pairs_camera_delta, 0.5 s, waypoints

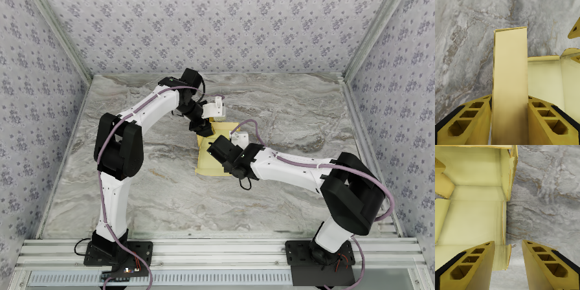R 69 54 872, 4 -3 100, 100 -1 -4, 36. L -18 -63 920, 57 43 70, -3 86 -50, 36. Camera 855, -1 -50 -86

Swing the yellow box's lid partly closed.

R: position x=+2 y=+26 z=+11 rotation rx=-0.8 ry=+0.2 rz=+0.1 grip=-5 | L: grip=-4
